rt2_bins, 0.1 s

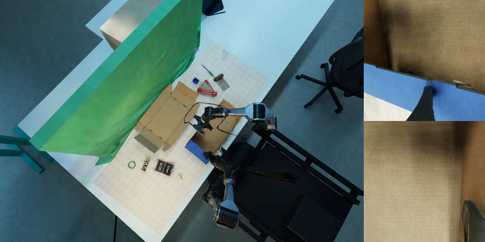R 345 -9 48, -3 22 -98, 100 0 -3, 2. L 181 123 68, 50 2 -86, -86 3 -50, 69. Camera 319 238 1218, 13 -16 -98, -78 -63 0

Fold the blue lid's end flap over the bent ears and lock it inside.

0 128 128 128 127 127 128 255 128 127 126 130 136 126 93
